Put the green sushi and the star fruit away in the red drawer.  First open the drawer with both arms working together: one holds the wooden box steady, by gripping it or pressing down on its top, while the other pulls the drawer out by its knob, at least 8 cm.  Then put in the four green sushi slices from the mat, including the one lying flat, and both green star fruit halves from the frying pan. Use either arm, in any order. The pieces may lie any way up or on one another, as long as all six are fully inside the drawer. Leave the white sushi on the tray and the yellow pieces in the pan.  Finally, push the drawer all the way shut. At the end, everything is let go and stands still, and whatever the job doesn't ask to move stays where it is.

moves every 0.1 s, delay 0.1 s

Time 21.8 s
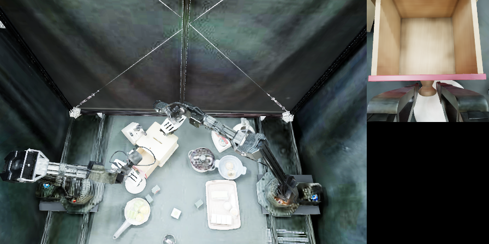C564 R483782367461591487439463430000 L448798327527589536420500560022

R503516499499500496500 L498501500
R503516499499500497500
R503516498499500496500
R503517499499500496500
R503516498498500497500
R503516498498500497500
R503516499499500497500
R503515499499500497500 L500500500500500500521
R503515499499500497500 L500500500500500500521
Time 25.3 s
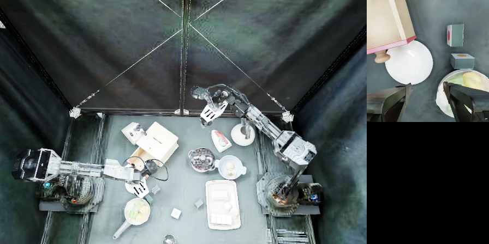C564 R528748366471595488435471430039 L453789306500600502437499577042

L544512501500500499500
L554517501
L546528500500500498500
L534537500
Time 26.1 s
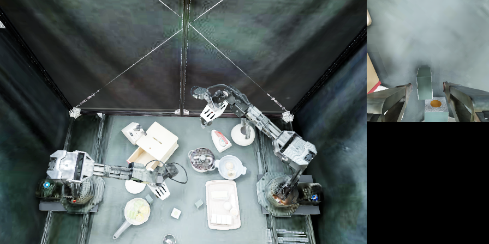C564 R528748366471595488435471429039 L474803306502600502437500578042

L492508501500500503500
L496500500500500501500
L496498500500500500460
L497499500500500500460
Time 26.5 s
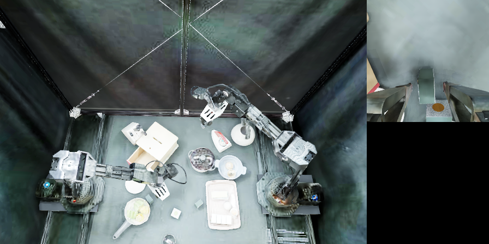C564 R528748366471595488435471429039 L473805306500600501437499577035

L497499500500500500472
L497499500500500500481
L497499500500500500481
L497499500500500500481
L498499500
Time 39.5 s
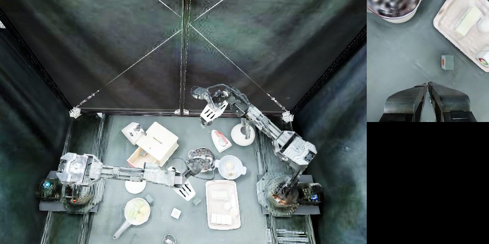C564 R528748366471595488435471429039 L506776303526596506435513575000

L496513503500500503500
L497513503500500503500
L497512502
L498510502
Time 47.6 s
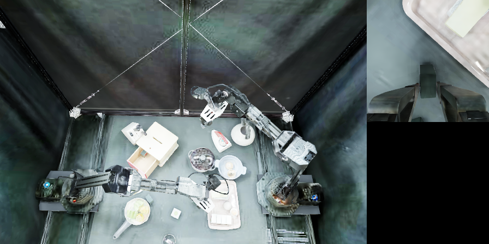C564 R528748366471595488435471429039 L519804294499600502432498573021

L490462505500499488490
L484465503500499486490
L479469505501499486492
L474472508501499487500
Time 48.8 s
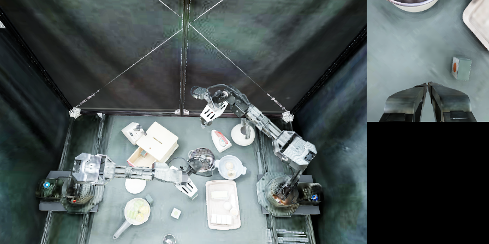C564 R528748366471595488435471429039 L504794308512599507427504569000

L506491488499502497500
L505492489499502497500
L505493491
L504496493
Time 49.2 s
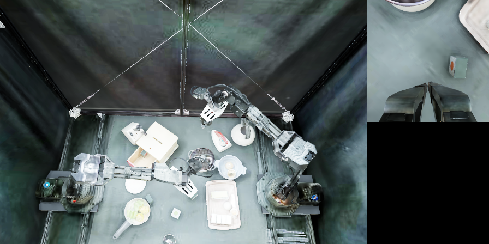C564 R528748366471595488435471429039 L505793307513599507428505569000

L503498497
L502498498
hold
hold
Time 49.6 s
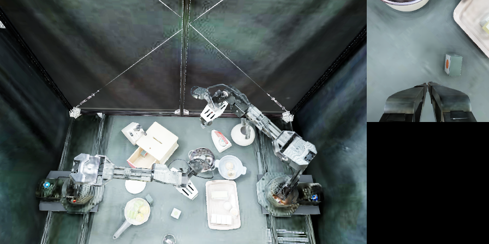C564 R528748366471595488435471429039 L505792306515599506429506570000

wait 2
L508503498499500506515
L515506497498501511515
L520511496497501513524
L523510496497501511515
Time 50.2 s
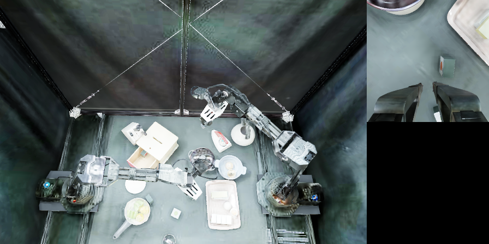C564 R528748366471595488435471429039 L509791305509599505429503570016

L525508497497500508520
L526507497498500506514
L526502499498500502514
L525498500498500499507
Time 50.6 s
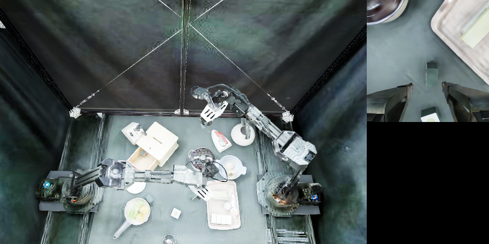C564 R528748366471595488435471429039 L519791302502600502430500571040

L515500501
L505503502
L500506503
L499506503
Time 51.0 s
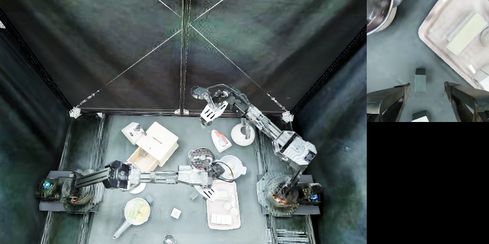C564 R528748366471595488435471429039 L524789302505600500430503572045

L499506503
L499507503
L499506503
L499503503
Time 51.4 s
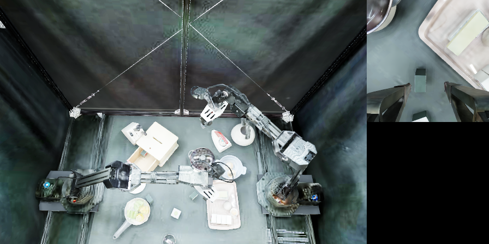C564 R528748366471595488435471429039 L524790302504600500430502572045

L500501503
hold
hold
hold
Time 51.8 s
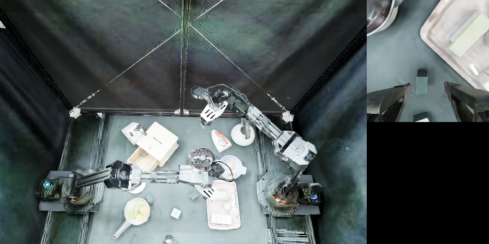C564 R528748366471595488435471429039 L524791302503600500430502571045

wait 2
L496505495501503498500
L493512491501505496500
L486523491501506497500
L482529489501506499500
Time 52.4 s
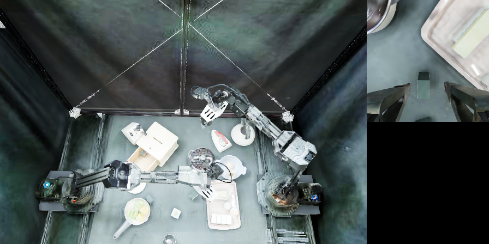C564 R528748366471595488435471429039 L523796302504600501432503573045

L481536492501505503500
L483537495501503506500
L488526497500501505500
L489521497500501504500
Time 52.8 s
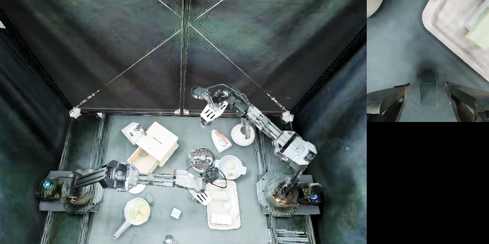C564 R528748366471595488435471429039 L518806301502600501435500576045

L494506496
L498495497500501500500
L498495497500501500460
L499495496500501499460
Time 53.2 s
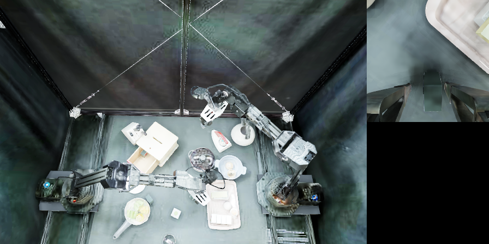C564 R528748366471595488435471429039 L517809301500600501435499576038

L500495497500500499469
L500496497500500499481
L500495497500500499481
L500495497500500499481
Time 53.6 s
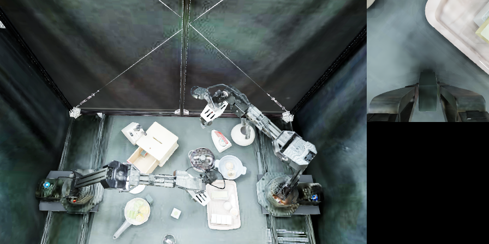C564 R528748366471595488435471429039 L517809301500600501435499576020

L499496497
L499496497
L499497498
L500498499
hold
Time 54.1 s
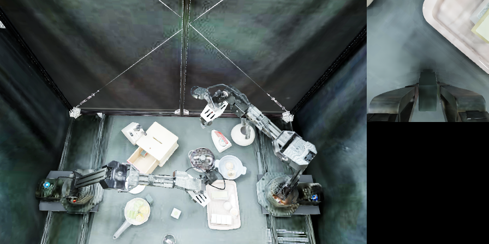C564 R528748366471595488435471429039 L517808300501600501435500576020

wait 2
L501482500
L503464500500500498490
L503454500
L504453500
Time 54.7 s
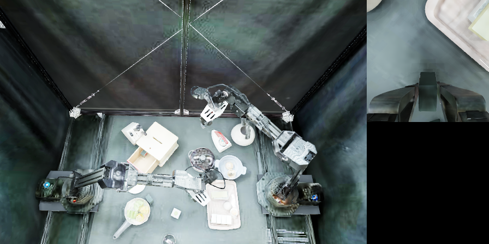C564 R528748366471595488435471429039 L516802300500600501435499576020

L497458504501499496490
L491461509501499494490
L484470514502498492490
L479481518502497491490
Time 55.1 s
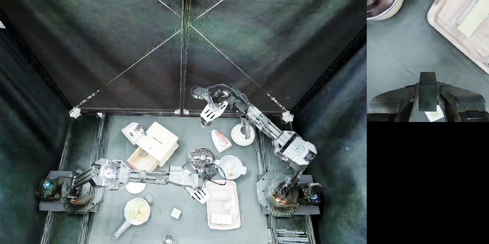C564 R528748366471595488435471429039 L514787301506600502435503576020

L475488521502496491490
L473489524503496492490
L469492525503495492490
L466492525503495492490
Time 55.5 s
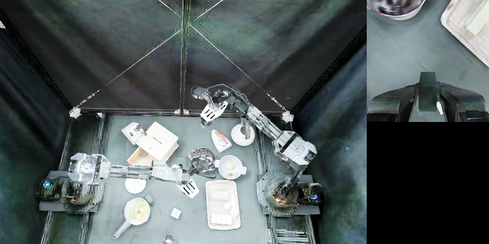C564 R528748366471595488435471429039 L505780306518598505433508574020

L464494526503495492490
L462496527503496492490
L461499528502495492490
L460501529502495492490
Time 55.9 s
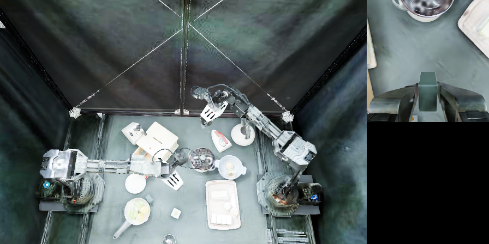C564 R528748366471595488435471429039 L493776314529595509431514571020

L459503529503495492490
L458506530503495492490
L458508530503495491490
L457509532503495491490
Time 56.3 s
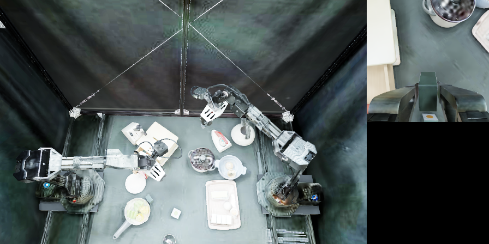C564 R528748366471595488435471429039 L478774323541590514429522567020

L458513533503495491490
L459518534503495491490
L475534530502496495490
L490548526
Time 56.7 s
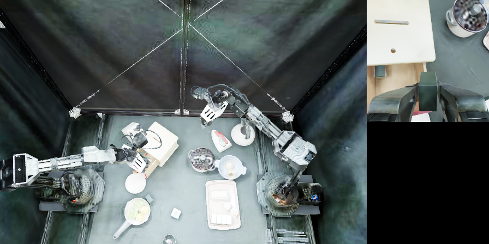C564 R528748366471595488435471429039 L464776334552583521429529565020

L503556520498499503490
L509557517497500505490
L510548515497499505490
L511538512498499505490
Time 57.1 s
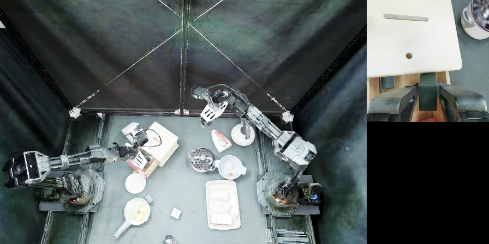C564 R528748366471595488435471429039 L466790340553582521430529565020

L507530508498500505490
L505523506498500504490
L501516505498500503514
L498511504499499502508
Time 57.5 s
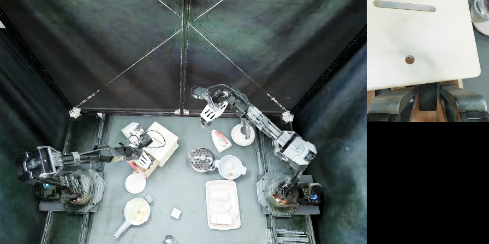C564 R528748366471595488435471429039 L468797341551584519429528565021

L498509504499499502506
L498510503499500503500
L498510502499499503500
L498510503499499503500
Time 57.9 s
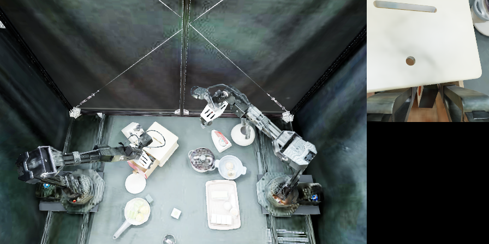C564 R528748366471595488435471429039 L468797341551584519429528565028

L498509502
L498509502
L499508502
L500505502
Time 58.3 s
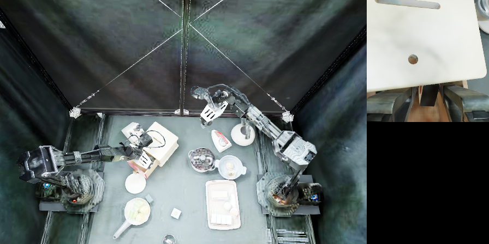C564 R528748366471595488435471429039 L467799342549585519429528564028

L500502502
L501500502
hold
hold
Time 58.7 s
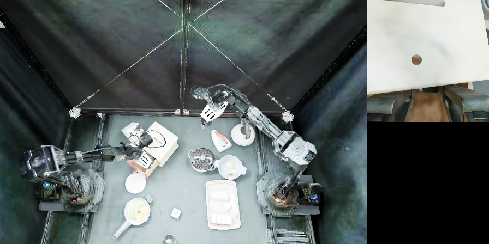C564 R528748366471595488435471429039 L467800342549585518428527564028

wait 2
L494490494
L487481489500501501500
L482468481499502502500
L480461475498502503500
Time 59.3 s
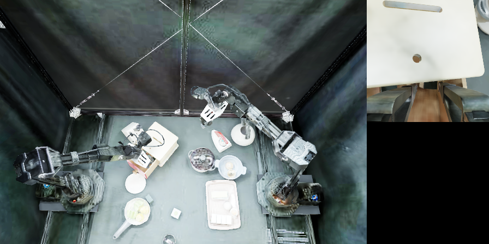C564 R528748366471595488435471429039 L465795341549585519428527564028

L485465466497502506500
L491470462497501508500
L506483457496499513508
L518494453495497517508
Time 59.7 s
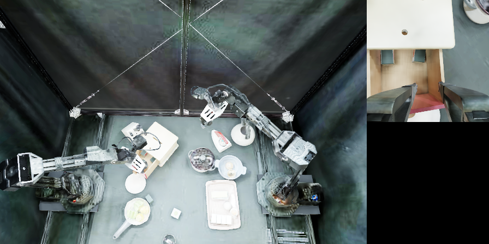C564 R528748366471595488435471429039 L461784330542590515425525561029

L526503454495496517511
L529506457495495516507
L529509462495494514509
L527512463495493514506
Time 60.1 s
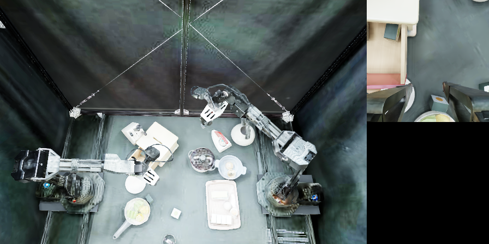C564 R528748366471595488435471429039 L469784315523597510417514554042

L526516464495493513509
L525518463495494513506
L523517467496495511507
L520515471496495510500
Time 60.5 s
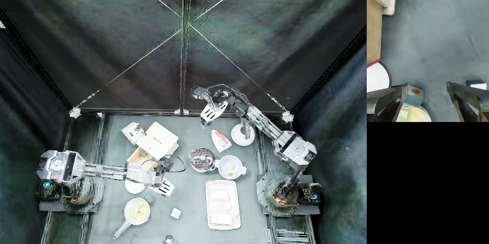C564 R528748366471595488435471429039 L479790303507600504411504546052

L515508480497496505500
L510503486498497502500
L505499492
L502497495
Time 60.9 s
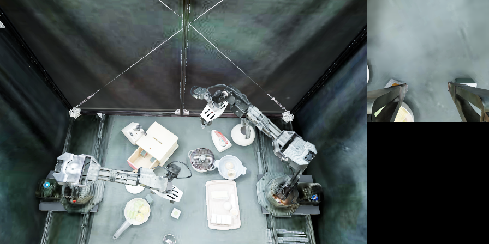C564 R528748366471595488435471429039 L484794297501600501409500542055

L499497496
L498498496
L498498496
L499498498
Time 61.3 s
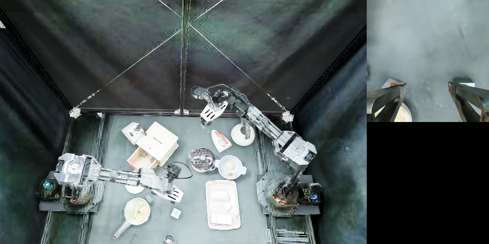C564 R528748366471595488435471429039 L484794296501600501409500542055

L499498499
L500498500
L500498500
L500498500
L500498500
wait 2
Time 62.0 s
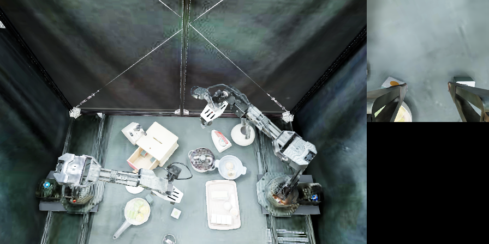C564 R528748366471595488435471429039 L484793295501600501409500542055

hold
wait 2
L507503488500501501500
L513506476
L524513462
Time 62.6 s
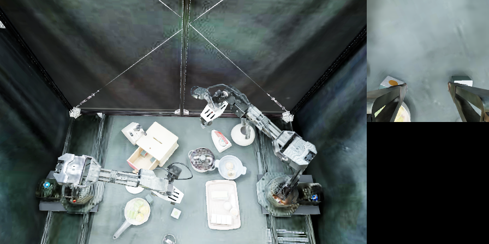C564 R528748366471595488435471429039 L485793294501600501409501542055

L531519455500501500500
L528530464
L523538475500500499500
L511538490500499500500
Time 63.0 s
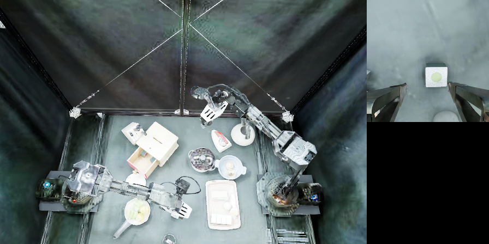C564 R528748366471595488435471429039 L494799280501600501410501543055

L501534499500499502500
L496526503
L493522503501500504500
L496509502500500502500
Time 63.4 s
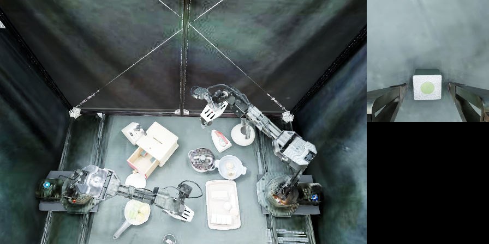C564 R528748366471595488435471429039 L496808279501600501409501542055

L498500502
L498499502500499501460
L499499502500500500460
L500499501500500500460
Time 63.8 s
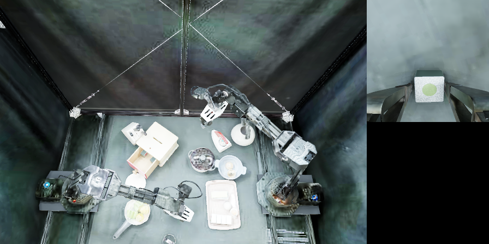C564 R528748366471595488435471429039 L496809279500600501409500542039

L500499501500500500465
L500499502500500500465
L500499502500500500465
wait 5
L502484500500500499490
L504468500499500498490
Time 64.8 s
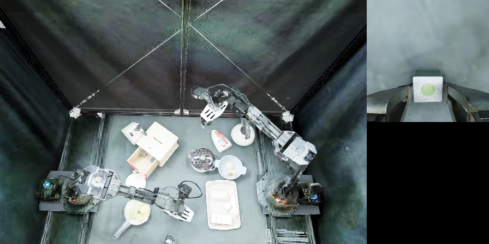C564 R528748366471595488435471429039 L496808279500600501409499542036

L503458500500500498490
L501456501500499500490
L497457508
L495458514499499499490
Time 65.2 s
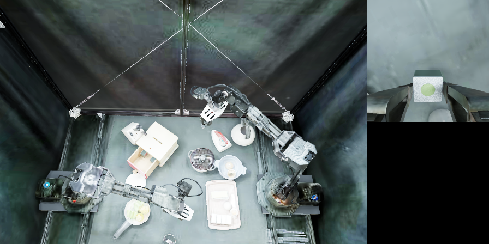C564 R528748366471595488435471429039 L495796279500600501410499543036

L484466532499501498490
L474474546500502499490
L463483556500503501490
L459486559500503501490
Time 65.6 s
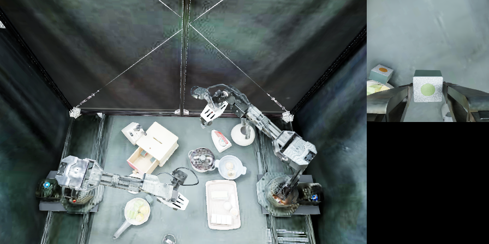C564 R528748366471595488435471429039 L488783290502600501411501545036

L456490561500504501490
L456493560500504501490
L456500560500504501490
L456504559501504500490
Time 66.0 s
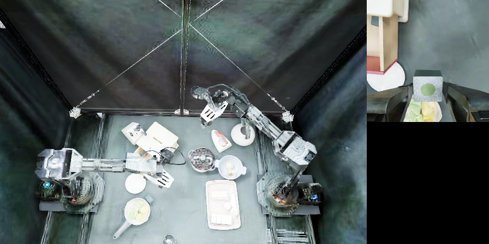C564 R528748366471595488435471429039 L473778312502600501414501551036

L459509556501504500490
L463513553501504500490
L473529539500504501490
L481544526500504501490
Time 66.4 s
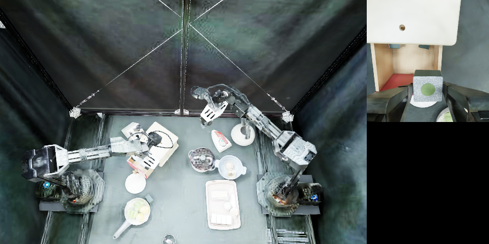C564 R528748366471595488435471429039 L460780332503600503418501557036

L489552510499503502490
L492556501499502503490
L491548496498501505490
L490540495498500505490
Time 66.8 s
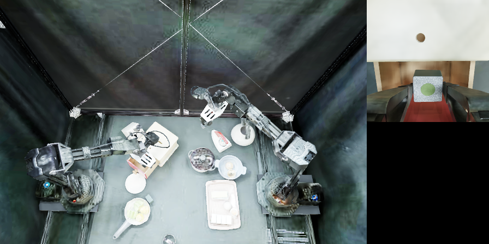C564 R528748366471595488435471429039 L456794336504600504420501560036

L491530495498500505490
L491523496497500505490
L496513497498500503514
L499506499499499502507
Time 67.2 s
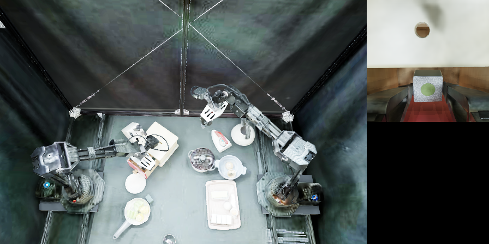C564 R528748366471595488435471429039 L454801335501600503420499560036

L499505500499499502505
L499505500
L499506500
L499506500
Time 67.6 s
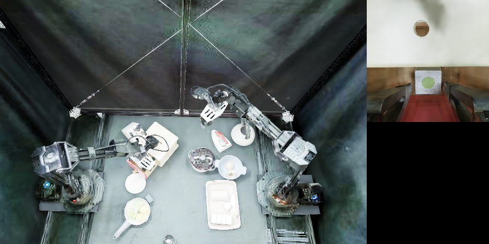C564 R528748366471595488435471429039 L454801335501600502420499560042

L499506500
L500505500
L500503500
hold
hold
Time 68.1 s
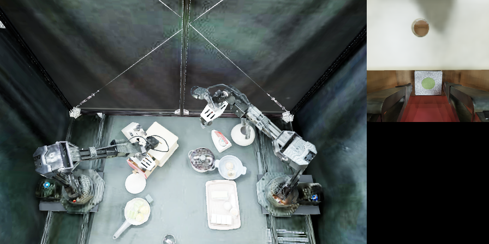C564 R528748366471595488435471429039 L454803335499600502420499560042

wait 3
L501483501
L503466502501500499500
L501448498500501499500
L500439494500502500500
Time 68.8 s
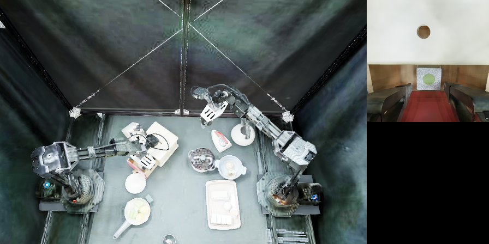C564 R528748366471595488435471429039 L454796335499600501420498559042

L502449477500507499500
L505464462500512497500
L506489443500517496509
L503508434500520496509
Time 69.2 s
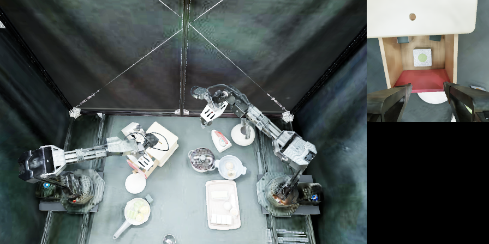C564 R528748366471595488435471429039 L455781328500600502424499565044

L496525441499517500509
L491534453499514503505
L491525472499508503500
L491514483499505503500
